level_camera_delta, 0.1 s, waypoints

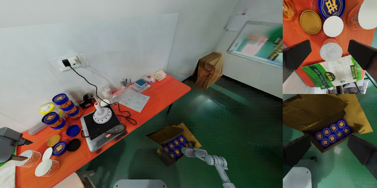R 409 944 225, -1 91 42, 100 2 -3, 88. L -718 660 143, 1 100 -1, 43 -1 -90, 88. Base. Head 0 46. Camera 799, 0 72 70, 100 0 0

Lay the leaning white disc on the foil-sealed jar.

R500500500500500500499 L501501500500500499500 B508498489
